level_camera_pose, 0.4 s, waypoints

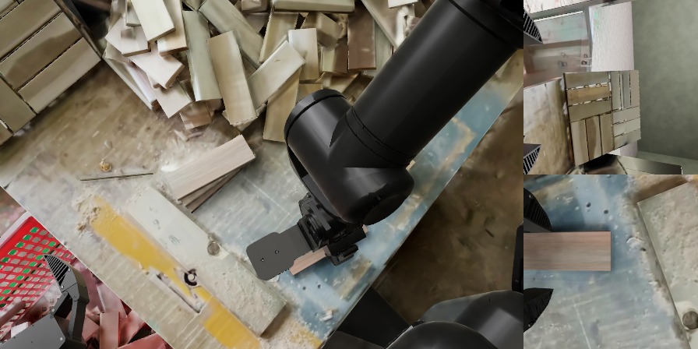R 96 783 106, 0 100 0, -49 0 87, 59. L -325 650 40, -53 25 81, 83 0 55, 94. Camera 825, 0 97 25, 100 0 0
R524696277500600500451500587059 L419662260447525581583500555094

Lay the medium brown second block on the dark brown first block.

R491692293498600501442498581060
